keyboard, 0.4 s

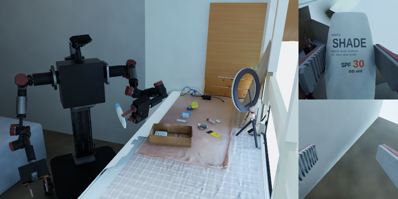R -569 919 1115, 39 66 -64, -91 17 -38, 70. L -129 556 1229, -73 19 -66, 11 -91 -39, 52. Base. Head 28 46. Camera 843, 0 34 94, 100 0 0

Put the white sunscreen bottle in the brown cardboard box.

R> d141 r89 w1 i16 e6 l29 L> x40
